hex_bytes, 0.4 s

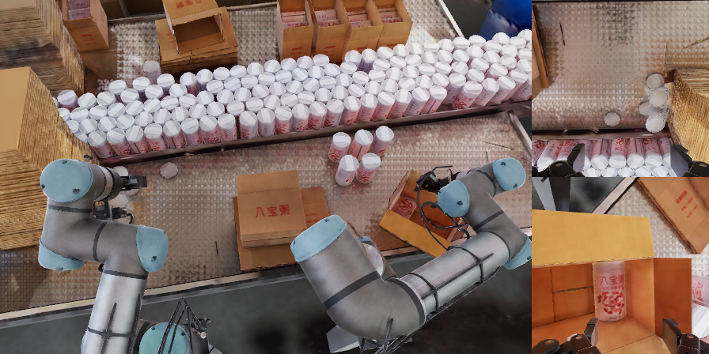R 489 1047 501, -23 94 26, -73 -34 59, 69. L -365 850 436, -7 90 42, -99 -1 -14, 87. Camera 1254, 0 88 48, 100 0 0

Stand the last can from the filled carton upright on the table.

88D6DFBC87697EA7A4385800800800800800800008
